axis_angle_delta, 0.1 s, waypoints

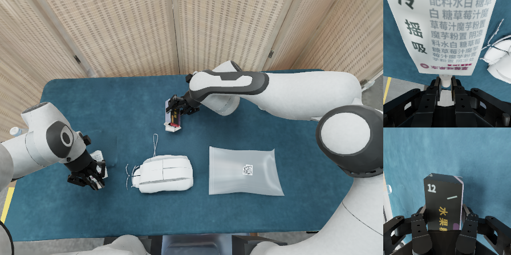R 547 114 67, -16 70 -70, 6 -70 -71, 49. L 232 359 101, -47 -26 -85, 48 -88 1, 15. Camera 126 7 872, 40 3 -92, 4 -100 -2

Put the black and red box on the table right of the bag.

right position: -0.2 -0.3 1.3; rotation: 0.99 0.16 -0.01 5.0; gripper: 4.9
left position: -0.1 -0.1 0.0; rotation: -0.63 0.39 0.67 0.2; gripper: 0.0
